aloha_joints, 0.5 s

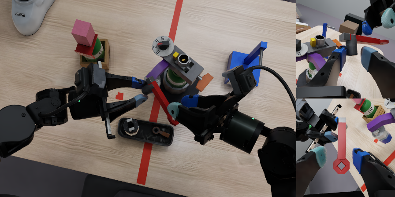R joints 3 46 -19 116 89 14 -43, 233 -26 275, 20 89 -41, 53 -45 -72, 40. L joints -25 -54 60 96 -42 -30 -29, 253 44 248, 36 -93 -6, -90 -37 25, 17. Camera 128 11 821, 19 4 -98, 19 -98 0
[-0.428, -0.934, 1.044, 1.676, -0.732, -0.523, -0.507, 0.18, 0.054, 0.799, -0.330, 2.033, 1.557, 0.240, -0.756, 0.43]

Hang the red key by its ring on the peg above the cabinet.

[-0.337, -0.970, 1.036, 1.677, -0.858, -0.510, -0.600, 0.00, -0.234, 0.792, -0.138, 2.149, 1.458, 0.295, -0.578, 0.50]
